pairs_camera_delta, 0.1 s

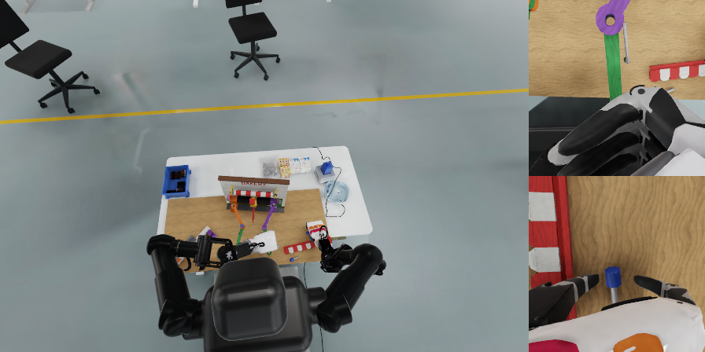R 237 304 1297, -18 38 91, -22 -91 34, 35, tips -25 116 190, -27 171 196, -32 130 140, -50 131 137, -69 135 136. L 16 315 1069, 3 38 92, 99 -13 2, 22, tips 25 125 189, 26 169 194, 33 132 138, 50 134 137, 68 137 134. Camera 1314, 0 -49 -87

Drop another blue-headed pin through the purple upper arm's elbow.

R: position x=+1 y=+8 z=+8 rotation rx=-0.4 ry=+0.2 rz=+0.2 grip=-3 thumb thumb_x=+0 thumb_y=+0 thumb_z=+0 index index_x=+0 index_y=+0 index_z=+0 | L: position x=+0 y=+0 z=+0 rotation rx=-0.1 ry=+0.0 rz=+0.1 grip=+6 thumb thumb_x=+0 thumb_y=+1 thumb_z=+0 index index_x=+0 index_y=-1 index_z=+0
